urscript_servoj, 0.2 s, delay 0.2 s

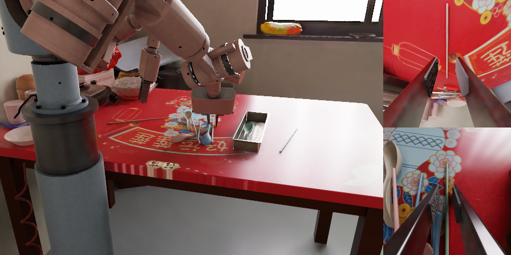R joints -36 112 45 -27 38 46 -24, 550 143 17, 33 50 -80, 83 -55 0, 21. L joints -129 -73 143 -111 -59 124 -62, 339 322 95, -23 6 -97, -20 -98 -1, 29. Camera -105 -867 493, 45 81 -38, 87 -49 0
servoj([-0.6357, 1.9589, 0.7899, -0.4633, 0.6717, 0.8020, -0.4133]) # right
rq_move(190) # right
servoj([-2.2430, -1.2654, 2.4994, -1.9428, -1.0227, 2.1617, -1.0794]) # left
rq_move(165) # left

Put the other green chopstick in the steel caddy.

servoj([-0.6352, 1.9591, 0.7903, -0.4609, 0.6722, 0.7990, -0.4154]) # right
rq_move(255) # right
servoj([-2.2371, -1.2649, 2.5025, -1.9409, -1.0223, 2.1612, -1.0781]) # left
rq_move(163) # left
